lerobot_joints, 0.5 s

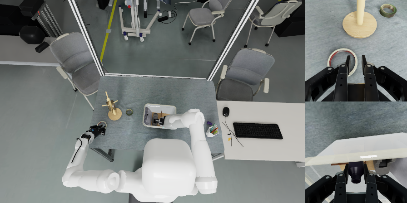R joints -96 4 141 -81 78 -35 18, 439 -85 105, 37 -8 -93, 21 98 0, 33. L joints 0 49 -18 -78 -41 -23 -23, 409 416 65, 67 -27 -69, -37 -93 0, 26. Camera -19 35 1291, 48 -2 -88, 0 -100 2
{"right_j1.pos": -95.6, "right_j2.pos": 4.3, "right_j3.pos": 141.4, "right_j4.pos": -81.1, "right_j5.pos": 78.2, "right_j6.pos": -35.4, "right_j7.pos": 17.6, "right_grip.pos": 37, "left_j1.pos": -0.5, "left_j2.pos": 48.8, "left_j3.pos": -18.1, "left_j4.pos": -77.9, "left_j5.pos": -41.4, "left_j6.pos": -23.2, "left_j7.pos": -23.4, "left_grip.pos": 29}

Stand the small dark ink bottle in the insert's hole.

{"right_j1.pos": -95.4, "right_j2.pos": 5.8, "right_j3.pos": 144.4, "right_j4.pos": -80.5, "right_j5.pos": 78.7, "right_j6.pos": -31.9, "right_j7.pos": 16.3, "right_grip.pos": 26, "left_j1.pos": -0.5, "left_j2.pos": 48.8, "left_j3.pos": -18.1, "left_j4.pos": -77.9, "left_j5.pos": -41.4, "left_j6.pos": -23.2, "left_j7.pos": -23.4, "left_grip.pos": 29}
